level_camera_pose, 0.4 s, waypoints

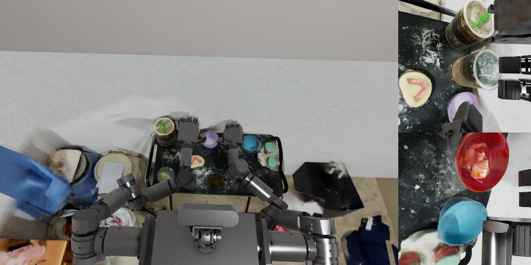R 210 1229 677, 19 97 13, -51 21 -84, 95, tips -59 -41 149, -88 -148 147, -65 -169 144, -5 -90 64. L -14 1082 632, 17 98 14, -38 -7 92, 36, tips -58 86 125, -61 126 120, -39 153 127, -11 105 32. Camera 1335, 1 86 51, 100 -1 0
R553807419519597513449521416095t500500500i500500500m500500500r500500500 L496770408517598514462493592036t500500500i500500500m500500500r500500500

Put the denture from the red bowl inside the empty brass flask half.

R559811428523596518456527415084t500495498i505508499m506510499r500500499 L496770408517598514462493592037t500501500i500499500m500499500
